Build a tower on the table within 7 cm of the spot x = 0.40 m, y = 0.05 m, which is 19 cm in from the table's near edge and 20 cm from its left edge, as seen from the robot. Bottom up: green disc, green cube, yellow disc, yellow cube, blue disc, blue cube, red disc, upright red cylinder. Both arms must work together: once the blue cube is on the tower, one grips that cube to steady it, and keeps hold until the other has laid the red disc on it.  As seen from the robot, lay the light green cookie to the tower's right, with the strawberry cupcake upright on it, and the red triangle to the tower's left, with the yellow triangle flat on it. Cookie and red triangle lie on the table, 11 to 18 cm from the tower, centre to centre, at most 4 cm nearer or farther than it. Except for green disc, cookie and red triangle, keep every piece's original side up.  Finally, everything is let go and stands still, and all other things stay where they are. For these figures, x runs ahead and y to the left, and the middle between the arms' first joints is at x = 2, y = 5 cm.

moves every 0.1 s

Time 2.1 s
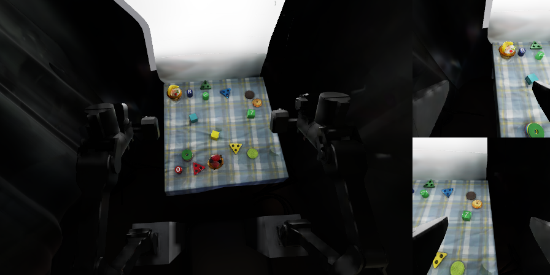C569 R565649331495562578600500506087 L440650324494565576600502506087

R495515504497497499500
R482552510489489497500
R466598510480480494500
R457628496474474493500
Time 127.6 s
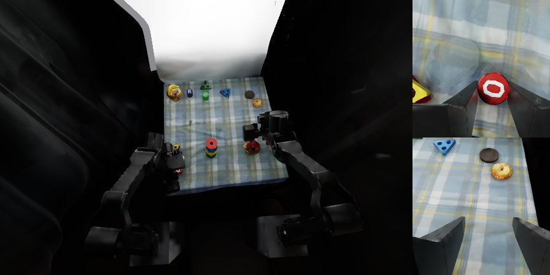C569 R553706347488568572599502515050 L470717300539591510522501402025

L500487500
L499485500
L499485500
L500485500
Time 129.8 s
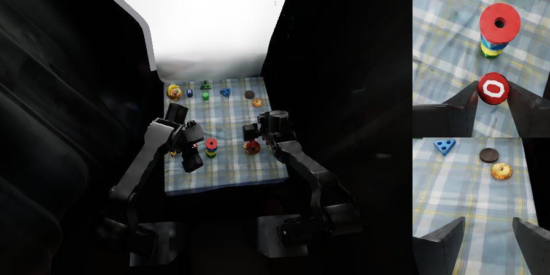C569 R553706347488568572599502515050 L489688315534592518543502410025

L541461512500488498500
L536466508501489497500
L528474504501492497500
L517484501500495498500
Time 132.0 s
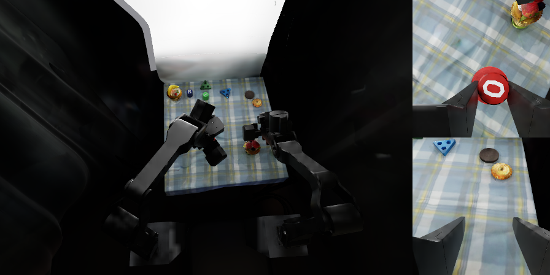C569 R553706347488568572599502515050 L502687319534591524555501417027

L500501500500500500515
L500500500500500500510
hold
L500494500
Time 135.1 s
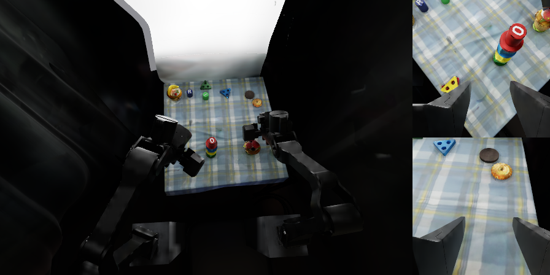C569 R553706347488568572599502515050 L480673308530585543580501441040

hold
hold
hold
hold
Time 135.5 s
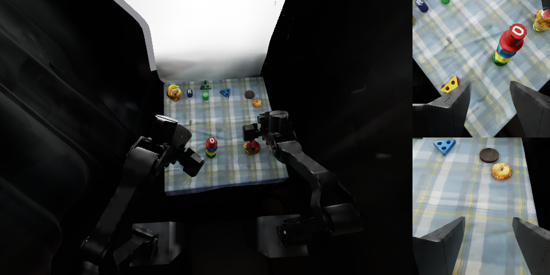C569 R553706347488568572599502515050 L480673308530585543580501441040

hold
hold
hold
hold
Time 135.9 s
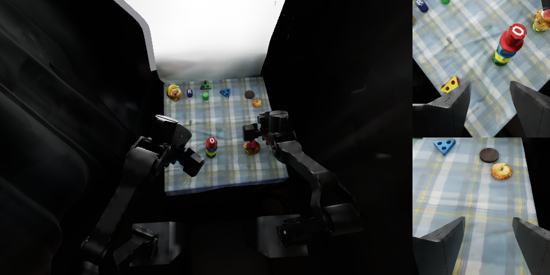C569 R553706347488568572599502515050 L480673309530585543580501441040

done
